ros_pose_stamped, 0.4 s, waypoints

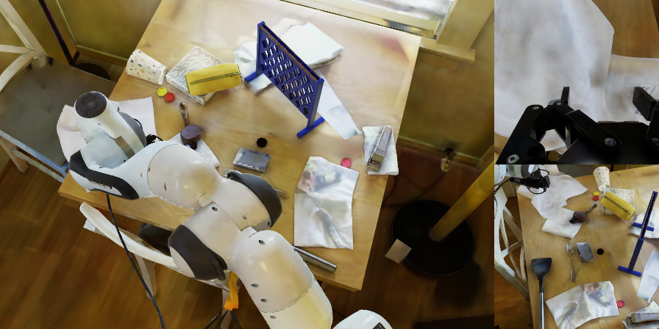R 582 541 92, 13 12 -98, -67 74 0, 75. Camera -84 164 1367, 45 0 -89, 0 -100 0
pose: {position: {x: 0.5823, y: 0.5405, z: 0.0923}, orientation: {x: -0.357, y: 0.930, z: 0.032, w: 0.085}}
gripper: {position: 0.0751}

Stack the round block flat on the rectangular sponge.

pose: {position: {x: 0.5866, y: 0.5323, z: 0.1336}, orientation: {x: -0.307, y: 0.948, z: 0.032, w: 0.082}}
gripper: {position: 0.0753}
